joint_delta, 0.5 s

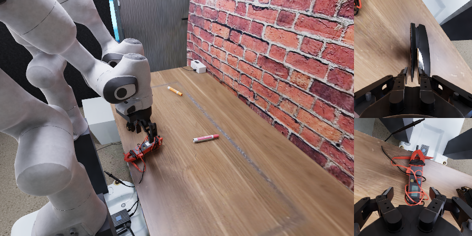R joints -2 -21 42 -167 26 148 132, 277 -71 109, 0 -1 -100, -31 95 -1, 77. L joints -13 -9 2 -167 1 158 76, 334 181 77, -1 0 -100, -73 69 1, 21. Camera 120 -705 688, 34 72 -61, 90 -43 0

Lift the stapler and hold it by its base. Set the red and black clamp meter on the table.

R492518508505505507506499 L500500500500500500500501
